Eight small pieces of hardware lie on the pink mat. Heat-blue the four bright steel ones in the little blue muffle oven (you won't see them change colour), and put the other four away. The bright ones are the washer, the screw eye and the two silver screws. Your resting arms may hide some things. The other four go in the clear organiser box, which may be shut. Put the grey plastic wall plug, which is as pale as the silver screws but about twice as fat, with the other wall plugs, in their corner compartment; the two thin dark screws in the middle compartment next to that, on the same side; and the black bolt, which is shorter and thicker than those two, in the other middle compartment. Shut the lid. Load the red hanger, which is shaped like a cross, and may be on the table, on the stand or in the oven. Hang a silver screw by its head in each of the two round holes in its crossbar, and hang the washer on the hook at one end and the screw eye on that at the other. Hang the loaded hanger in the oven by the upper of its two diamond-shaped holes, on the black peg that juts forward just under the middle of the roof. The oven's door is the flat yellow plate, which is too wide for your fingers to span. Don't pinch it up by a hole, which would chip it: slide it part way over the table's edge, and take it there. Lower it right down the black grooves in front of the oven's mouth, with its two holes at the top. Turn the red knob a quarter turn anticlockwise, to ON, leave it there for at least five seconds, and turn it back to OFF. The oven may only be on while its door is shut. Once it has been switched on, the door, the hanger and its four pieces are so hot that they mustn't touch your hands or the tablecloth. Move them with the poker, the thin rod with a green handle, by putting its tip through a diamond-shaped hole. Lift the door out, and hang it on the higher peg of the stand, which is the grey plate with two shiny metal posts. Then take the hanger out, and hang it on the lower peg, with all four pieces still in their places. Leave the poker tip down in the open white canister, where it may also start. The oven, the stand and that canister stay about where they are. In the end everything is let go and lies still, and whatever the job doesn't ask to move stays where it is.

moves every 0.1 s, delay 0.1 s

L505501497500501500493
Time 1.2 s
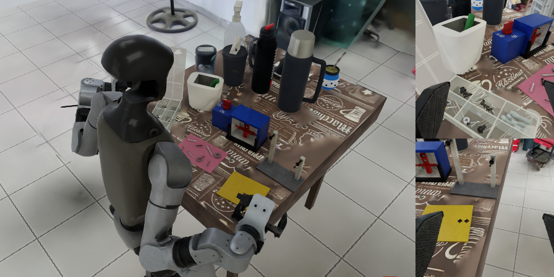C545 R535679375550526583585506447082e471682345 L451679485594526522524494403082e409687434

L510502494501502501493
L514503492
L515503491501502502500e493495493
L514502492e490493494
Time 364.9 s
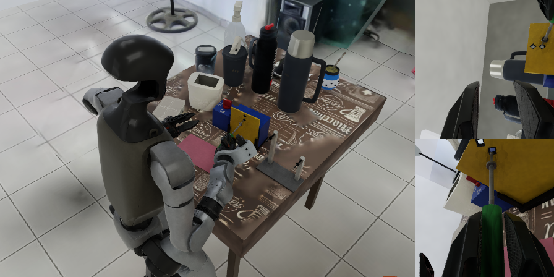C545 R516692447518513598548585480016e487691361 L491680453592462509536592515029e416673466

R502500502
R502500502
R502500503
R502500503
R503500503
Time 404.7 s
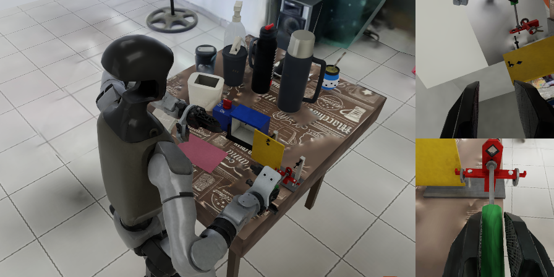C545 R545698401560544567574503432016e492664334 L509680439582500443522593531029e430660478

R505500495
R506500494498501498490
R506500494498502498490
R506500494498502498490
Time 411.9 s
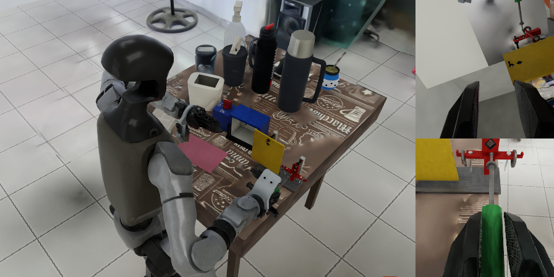C545 R546701400562544565572501431016e492665334 L509680439582500443522593531029e430660478

R497498497
R499499498
hold
hold
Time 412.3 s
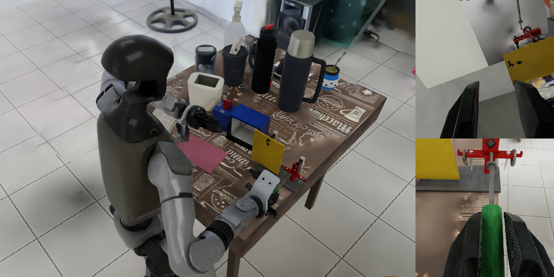C545 R545700400562544566573501431016e491665334 L509680439582500443522593531029e430660478

hold
hold
hold
hold
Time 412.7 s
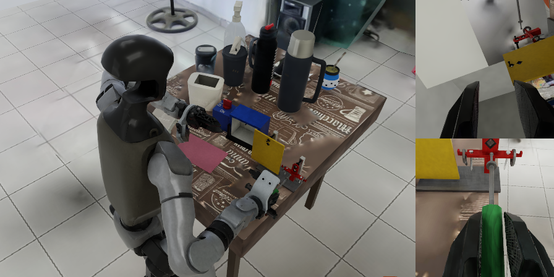C545 R545700399562544565573501431016e490664334 L509680439582500443522593531029e430660478

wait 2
R495499496
R491499492
R489497491
R494492500505503499490 L503498501496500499500
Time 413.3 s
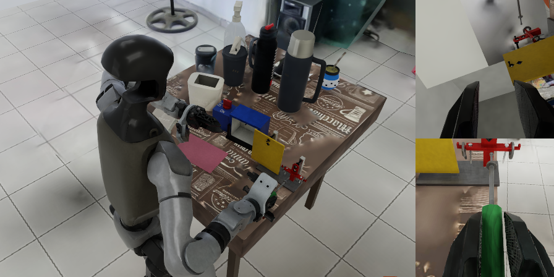C545 R543701397562545565572501431016e488663333 L509680439582500443522593531029e430660478

R499487508508506499490 L505496502493500498500
R501489510507506499490 L505497503493500498500
R499492511507505501490 L504496503492499497500
R498493512508505502490 L505496503491499497500
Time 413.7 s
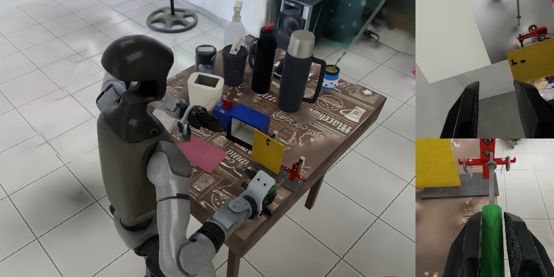C545 R543697398567538564568504427016e486665333 L510679440582494443524594525029e432661477

R498491514509505503490 L506495504490498497500
R498491514508505503490 L506495505491498497500
R498495510506503503490 L504497503493499498500
R497496510506503503490 L504497503493499498500
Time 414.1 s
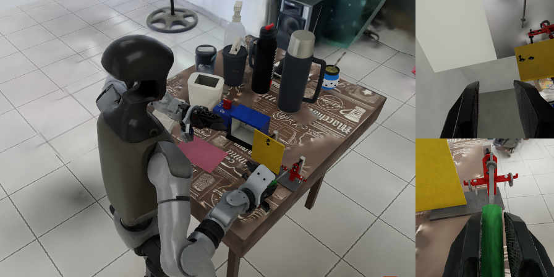C545 R544693402571532563562512423016e486669335 L512677440582486445527595515029e433664477

R498495512507503503490 L504497503492499498500
R498491515508503503490 L505496503491498497500
R497492515508503504490 L505496503491498497500
R496494513506502504490 L504496503492498497500
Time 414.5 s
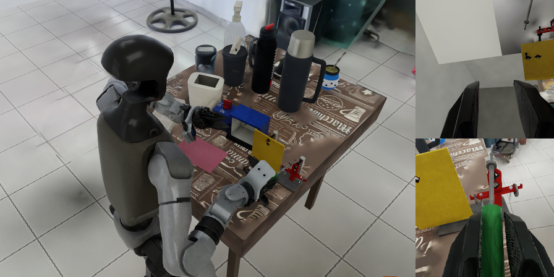C545 R545689406574527561558520421016e487672337 L513676441582478448530595507029e434666476

R496495514506502504490 L505496504493498497500
R496494515507501504490 L505496504492499497500
R496492516508501504490 L505496504492499497500
R496492516508501504490 L505496504491499498500
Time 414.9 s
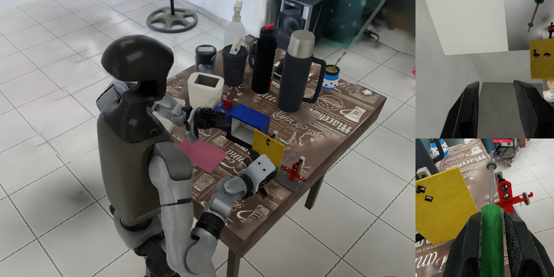C545 R545686410576524560554529421016e489676340 L515675442582471452533594499029e436668475

R496492516508501504490 L504496503492499498500
R495493516507500504490 L504496503492499498500
R495493517507499504490 L504496503492499497500
R494493518507499505490 L504496503492499497500
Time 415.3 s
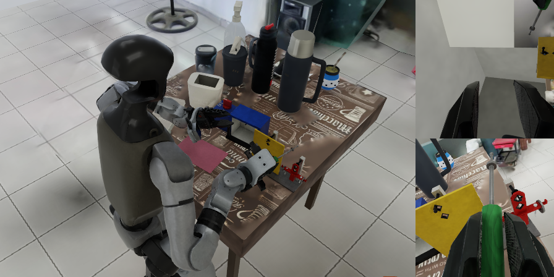C545 R545683414577520560550538423016e490680344 L516673443582464456536593491029e438670474

R494493518507499505490 L504497503492499497500
R494493517507498504490 L504497503492499498500
R494494515506498503490 L504497503493499498500
R494494515506498503490 L503497502494499498500
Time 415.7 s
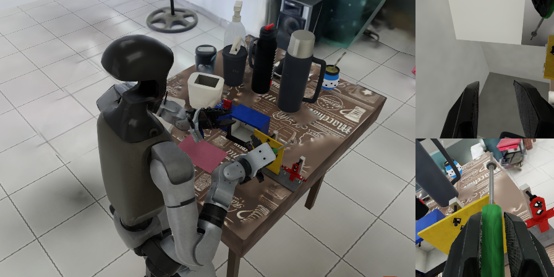C545 R545680419577518561548546426016e492683348 L518672444581458460539591484029e439672473

R494493516506498504490 L503497502494499498500
R494492518506497504490e510504512 L503498502494499499500
R494492518506497504490 L503497502494499498500
R494493518507497504490 L503497502494500498500
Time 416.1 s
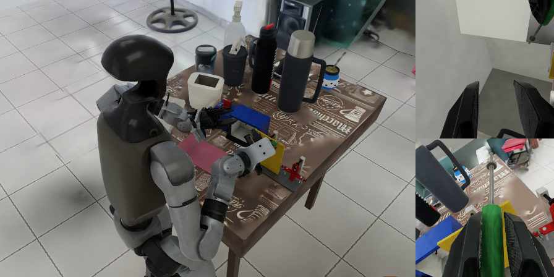C545 R544676424576515563547554430016e494685353 L519671445581454464541589478029e440673472

R494494518507497504490 L503497502494500498500
R494493518506496504490 L503498501495500499500
R494493518506496504490 L502497501496500498500
R493493519506496504490 L502497501496500498500
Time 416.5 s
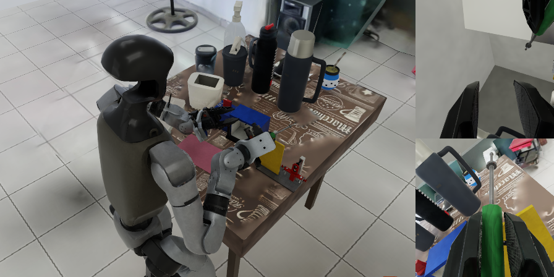C545 R544673428575512565546561436016e496687358 L520671445580450467543586474029e442675472

R493493519506495504490 L502497501496500499500
R493492519505495503490 L503497500496500499500
R493492519505495503490 L502497500496499498500
R493494516504496502490 L502498500496500498500
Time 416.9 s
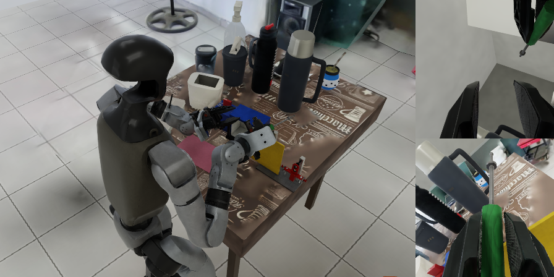C545 R543670433573510568545567442016e498688363 L520670446580448470544585470029e442675471

R493494516504495502490 L502498501497500499500
R492493518505495502490 L502499501
R492491519505494503490 L501498499497500499500
R492492519505494502490 L501497499497500499500
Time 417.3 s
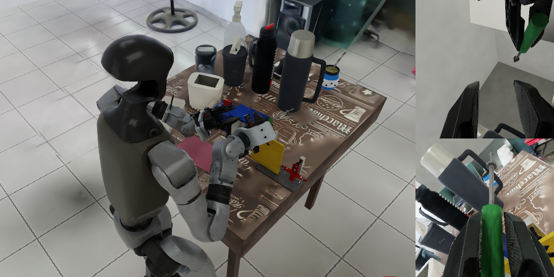C545 R542668438571508570545572447016e499689367 L521670446580447472545584468029e443676470

R492493518504494502490 L501497500497500499500
R492493517504494502490 L501498500
R492494514503495501490
R492494513503495501490
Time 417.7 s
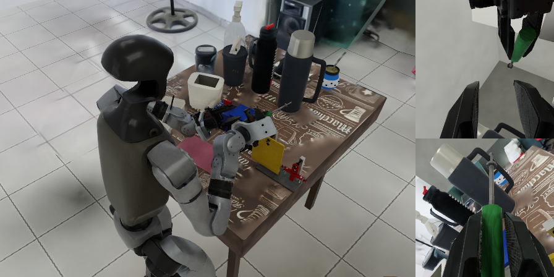C545 R542666442568506573545575452016e501689370 L521669446579445473546583467029e443676470

R492494514503495501490
R492493514503494500490
R492494514503494500490
R492494513503495500490
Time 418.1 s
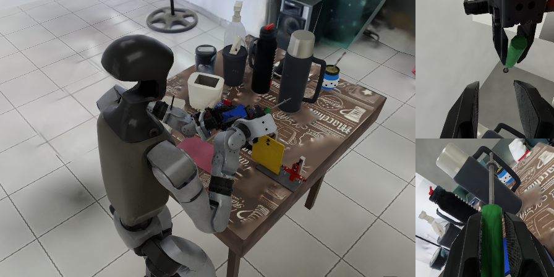C545 R541664444566505575545578455016e501689373 L521669446579445473546582466029e443676470

R492494512502495500490
R492494511502495500490
R492494511502495500490
R492494511502495500490
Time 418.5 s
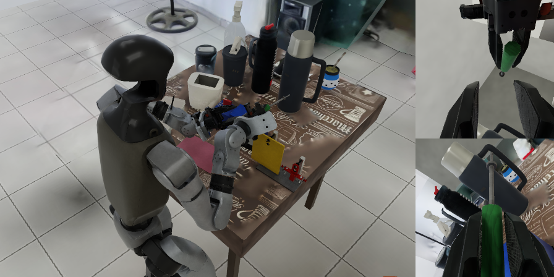C545 R541663446565504576545579458016e502689374 L521669446579445473546582466029e443676470

R492495510502496500490
R492495510502496500490
R492494511502495499490
R492493512502495499490
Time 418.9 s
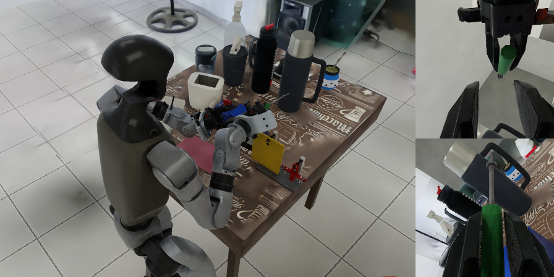C545 R541663448564503577544580460016e502689375 L521669446579445474546582466029e443676470

R491494512502495500490
R491494511502495500490
R491494511502495500490
R492494510502495499490
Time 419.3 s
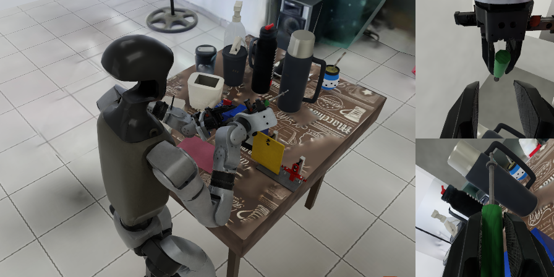C545 R540662449562502578545581462016e502688377 L521669446579445474546582466029e443676470

R492495509501496499490
R492496507501496499490
R492496507500496499490
R492496506500496499490
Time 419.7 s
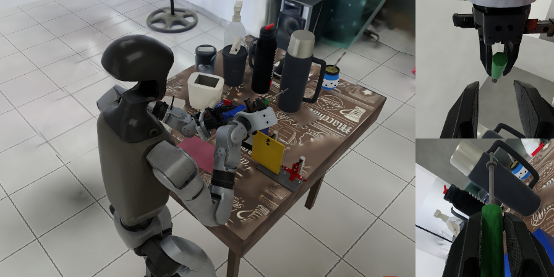C545 R540661450561501579545581463016e502688377 L521669446579445474546582466029e443676470

R493496506500497499490
R493496506500497499490
R493496506500497498490
R493496506501497498490
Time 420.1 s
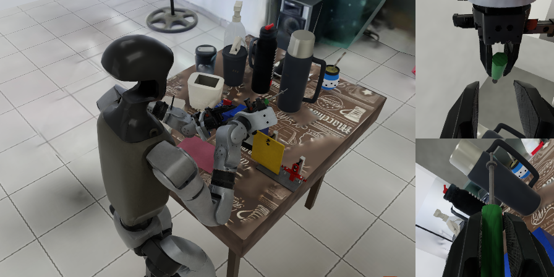C545 R540662450561502579545582463016e503688377 L521669446579445474546582466029e443676470

R493496506501497498490
R493496506500497499490
R493497506500497499490
R493497506500497499490
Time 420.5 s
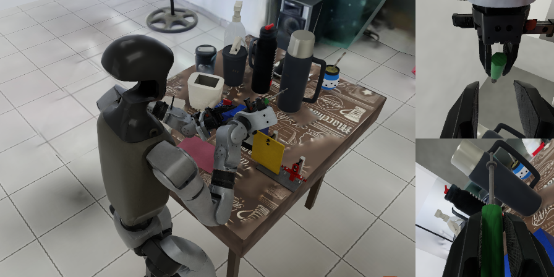C545 R540661450561501579545582464016e503688377 L521669446579445474546582466029e443676470

R492496506500497499490
R492497506500497499490
R492497506500496499490
R492496507501496498490
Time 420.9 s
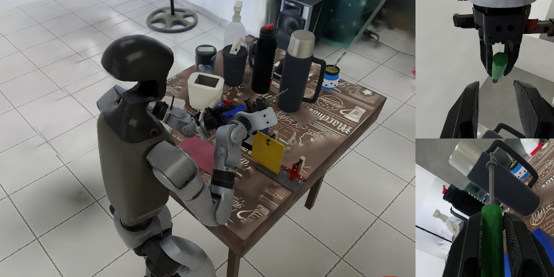C545 R540662450562502579544582463016e503688377 L521669446579445474546582466029e443676470

R492496506501496498490
R493496506500497499490
R493497506500497499490
R493498506500497499490
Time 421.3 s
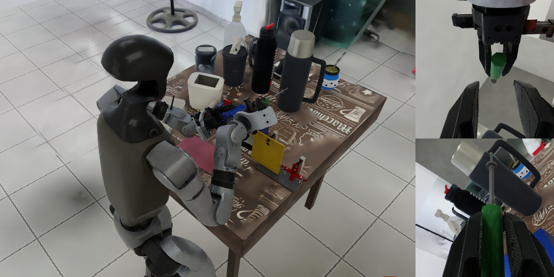C545 R540661450561501579545582464016e503688377 L521669446579445473546582466029e443676470

R492496506500497499490
R492497506500497499490
R492497506500497499490
R492496506501496498490
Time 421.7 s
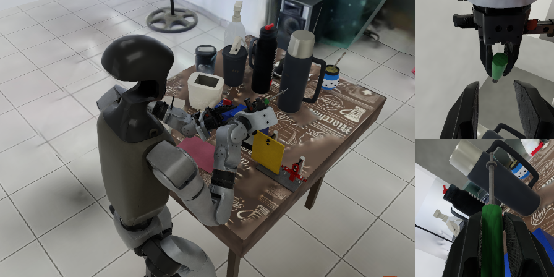C545 R540662450561502579545582463016e503688377 L521669446579445473546582466029e443676470

R492496506501496498490
R492496506500497499490
R493498505
R493497505500497499490
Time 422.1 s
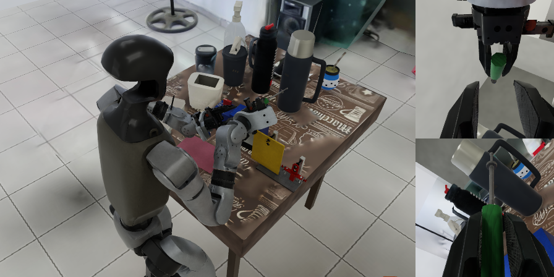C545 R540661450561502579545582464016e503688377 L521669446579445473546582466029e443676470

R492496506501496498490
R492496506501496498490
R493497506500497499490
R493497505
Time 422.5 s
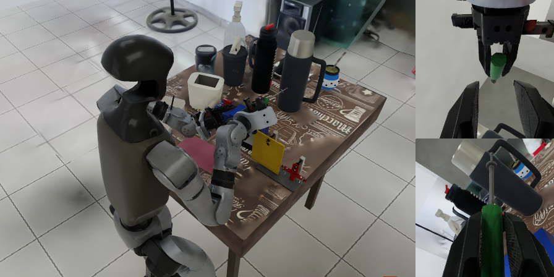C545 R540661450561501579545582464016e503688377 L521669446579445473546582466029e443676470

R493498505
R493497506500497499490
R492496506501497498490
R492496506500497498490
R493496506500497498490
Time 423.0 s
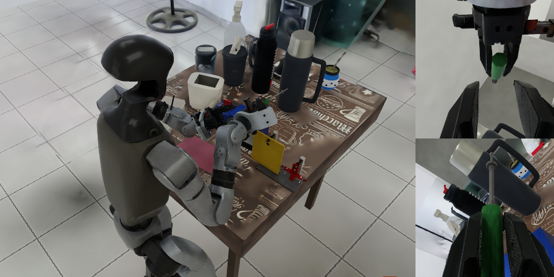C545 R540661450561502579545582464016e503688377 L521669446579445473546582466029e443676470

R493497505500497499490
R493497505500497499490
R493496506500497499490
R493496506500497499490
R493496506500497499490
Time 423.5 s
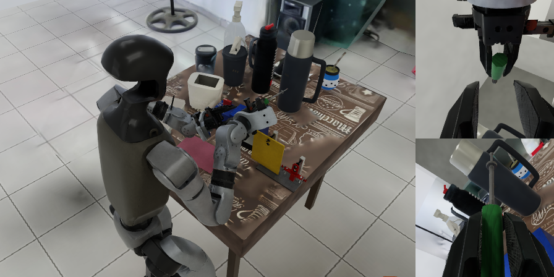C545 R540661450561502579545582463016e503688377 L521669446579445473546582466029e443676470

R492496506501496498490
R492496506501496498490
R493496506501496498490
R493498505500497499490
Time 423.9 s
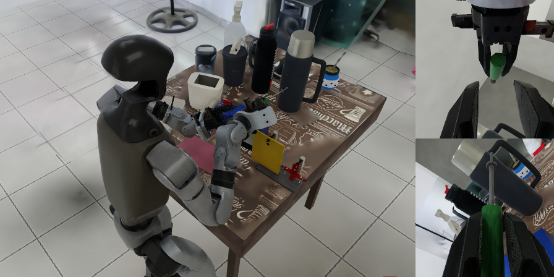C545 R540661450561501579546582464016e503688377 L521669446579445473546582466029e443676470

R494498505
R494498505
R494498505
R494498505
R494498505
R494498504
R495499503
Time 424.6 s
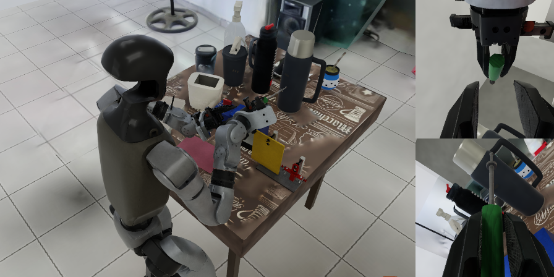C545 R539661451560501580546581465016e503688377 L521669446579445473546582466029e443676470

R497499502
R498498501
R498498501
R498498501
R498498501
R498498501 L505497499
R498498501 L510493498
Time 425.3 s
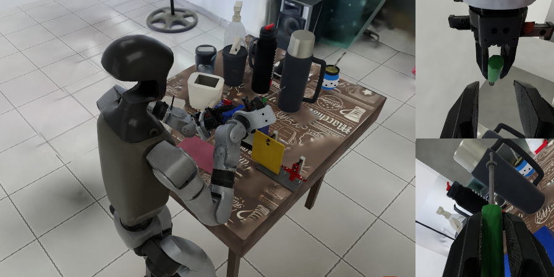C545 R539661451559501580546581465016e503688378 L521669446579445473546582466029e444676470

R498498501 L511493498500500500500
R498498501 L512494499
R498498501 L512494499
R499498501 L510495500
